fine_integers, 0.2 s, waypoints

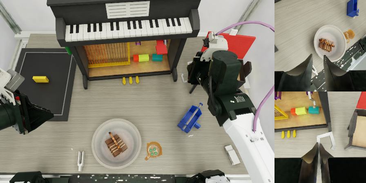R 380 -238 259, 89 14 -44, 7 -98 -17, 6. L 195 203 303, 58 -63 -52, -51 -77 37, 22. Camera 12 -44 826, 43 -2 -90, 0 -100 2
37956,-23832,25869,-25225,442,-15532,565,19503,20259,30331,22801,-4355,10462,2226

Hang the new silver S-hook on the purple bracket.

36577,-20875,27374,-23782,128,-16267,0,20683,19025,30002,22708,-3850,10508,2156
